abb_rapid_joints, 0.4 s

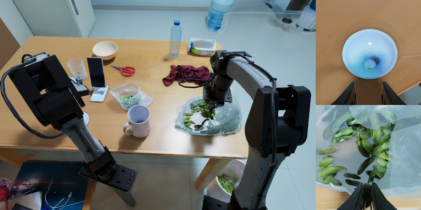R joints 22 115 97 -70 -1 9, 359 -79 104, 2 3 -100, 23 -97 -3, 10. L joints 57 97 70 -63 0 83, 163 476 90, 0 0 -100, -45 -89 0, 31. Camera -124 -6 698, 57 19 -80, 32 -95 0
T_ROB_R: MoveAbsJ [22.2,115.0,96.5,-70.0,-1.3,9.2], vmax, fine, tool0;
T_ROB_R: g_MoveTo 10.4;
T_ROB_L: MoveAbsJ [56.5,96.6,69.6,-63.2,0.1,83.4], vmax, fine, tool0;
T_ROB_L: g_MoveTo 30.7;

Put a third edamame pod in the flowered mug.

T_ROB_R: MoveAbsJ [23.8,113.9,99.3,-73.7,-1.3,10.1], vmax, fine, tool0;
T_ROB_R: g_MoveTo 9.2;
T_ROB_L: g_MoveTo 31.9;
